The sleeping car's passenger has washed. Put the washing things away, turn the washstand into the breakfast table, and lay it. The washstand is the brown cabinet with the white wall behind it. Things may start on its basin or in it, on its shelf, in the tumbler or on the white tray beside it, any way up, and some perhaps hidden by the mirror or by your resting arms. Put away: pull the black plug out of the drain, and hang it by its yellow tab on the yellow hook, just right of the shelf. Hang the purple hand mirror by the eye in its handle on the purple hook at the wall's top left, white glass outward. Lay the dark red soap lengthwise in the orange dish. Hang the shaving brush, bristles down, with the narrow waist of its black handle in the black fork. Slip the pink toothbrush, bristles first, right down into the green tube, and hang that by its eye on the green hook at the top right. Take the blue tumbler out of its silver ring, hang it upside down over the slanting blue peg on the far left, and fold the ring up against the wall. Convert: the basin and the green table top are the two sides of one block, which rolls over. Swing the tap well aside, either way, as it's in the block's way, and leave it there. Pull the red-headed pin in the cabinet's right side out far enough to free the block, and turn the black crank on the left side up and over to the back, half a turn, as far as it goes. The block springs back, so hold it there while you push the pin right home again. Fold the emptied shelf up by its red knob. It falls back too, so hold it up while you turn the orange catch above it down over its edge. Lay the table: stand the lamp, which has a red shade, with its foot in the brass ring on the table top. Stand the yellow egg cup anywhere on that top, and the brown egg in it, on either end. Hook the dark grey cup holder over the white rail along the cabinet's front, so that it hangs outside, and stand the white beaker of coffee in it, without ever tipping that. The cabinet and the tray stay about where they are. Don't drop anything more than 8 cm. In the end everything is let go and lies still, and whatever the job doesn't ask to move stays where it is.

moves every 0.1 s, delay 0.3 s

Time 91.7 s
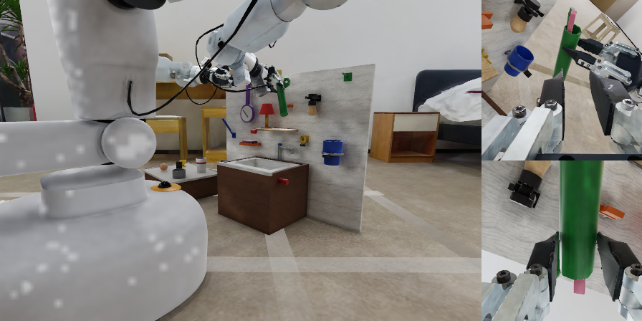C511 R541482496567534567426540554029e539443372 L506473518585520451473436428020e352446549

R534501486503512494490e497517499
R532502487503511495490e496519498
R533500486504511495490
R533499486504511494490
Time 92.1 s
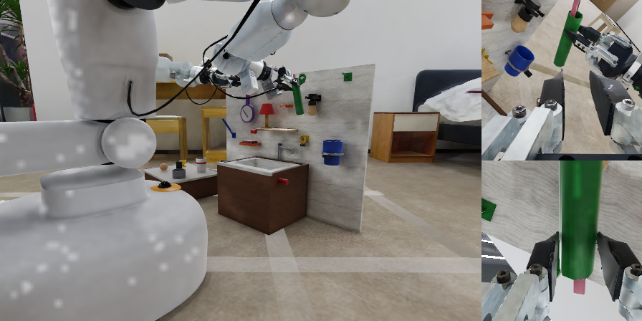C511 R554480491579523557439542567029e539446373 L506473518585520451474436428020e352446549

R533499486504512494490
R530500487503511495490e492530498
R526502489503509496490
R522502489503508497490
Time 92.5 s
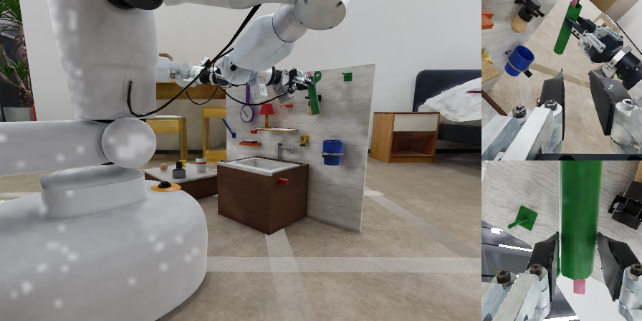C511 R568479485589511544456542580029e537453373 L506473518585520451474436428020e352446549

R513503493501505499490
R510503494501504499490
R511500495501504498490
R512502494500504498490
